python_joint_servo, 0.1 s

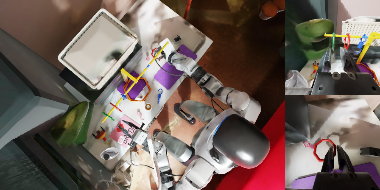R joints -40 -8 -14 36 10 39 -8, 410 -219 40, 70 -17 -69, -23 -97 0, 8. L joints 2 46 -22 -33 -35 1 43, 315 182 209, 99 10 -1, 10 -99 2, 19. Camera 246 141 1170, 8 -11 -99, -78 -63 0
right.servo_j([-0.691, -0.143, -0.247, 0.625, 0.169, 0.673, -0.144])
right.gripper.move(0.008)
left.servo_j([0.034, 0.811, -0.386, -0.575, -0.608, 0.026, 0.748])
left.gripper.move(0.019)

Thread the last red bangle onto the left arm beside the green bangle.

right.servo_j([-0.697, -0.140, -0.247, 0.631, 0.170, 0.674, -0.145])
right.gripper.move(0.000)
